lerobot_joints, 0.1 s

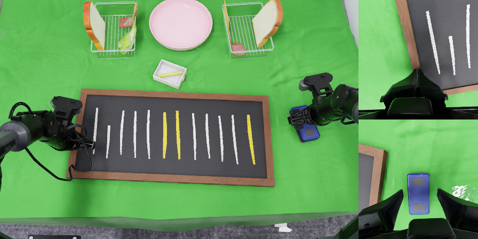R joints -11 111 -59 6 29 -29, 367 -368 31, 22 3 -97, 20 -98 2, 79. L joints 0 103 -44 -4 28 14, 300 289 28, 15 -3 -99, -24 -97 -1, 0. Camera 13 6 871, 39 -1 -92, -1 -100 1
{"right_j1.pos": -10.9, "right_j2.pos": 110.7, "right_j3.pos": -58.9, "right_j4.pos": 5.9, "right_j5.pos": 29.3, "right_j6.pos": -28.7, "right_grip.pos": 80, "left_j1.pos": -0.4, "left_j2.pos": 102.7, "left_j3.pos": -44.2, "left_j4.pos": -4.3, "left_j5.pos": 28.3, "left_j6.pos": 14.2, "left_grip.pos": 0}

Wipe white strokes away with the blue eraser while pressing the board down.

{"right_j1.pos": -11.1, "right_j2.pos": 111.6, "right_j3.pos": -58.0, "right_j4.pos": 6.5, "right_j5.pos": 28.8, "right_j6.pos": -29.3, "right_grip.pos": 80, "left_j1.pos": -0.1, "left_j2.pos": 103.3, "left_j3.pos": -44.0, "left_j4.pos": -4.8, "left_j5.pos": 28.2, "left_j6.pos": 14.8, "left_grip.pos": 0}
